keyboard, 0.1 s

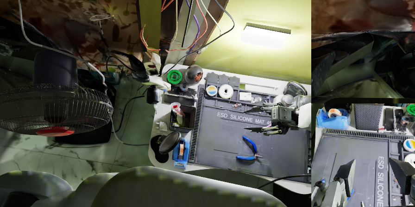R 287 853 156, -71 70 8, 4 -8 100, 50. L -451 813 419, 39 82 42, 74 0 -68, 101. Camera 974, 0 97 24, 100 0 0

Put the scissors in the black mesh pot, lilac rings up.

R> d13 f4 i1 q1 l2 z2
